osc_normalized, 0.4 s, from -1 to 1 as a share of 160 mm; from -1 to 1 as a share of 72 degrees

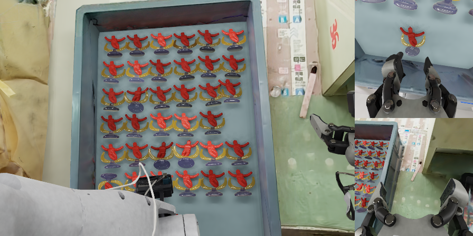R 460 -234 212, 82 14 -55, 15 -99 -4, 121. L 228 95 86, -4 10 -99, 13 -99 -10, 42. Camera 290 -6 897, 23 10 -97, 1 -99 -11

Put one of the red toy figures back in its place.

[0.000, 0.000, 0.000, 0.000, 0.000, 0.000, -1.00, -0.019, 0.122, 0.017, -0.362, -0.135, -0.059, 0.32]
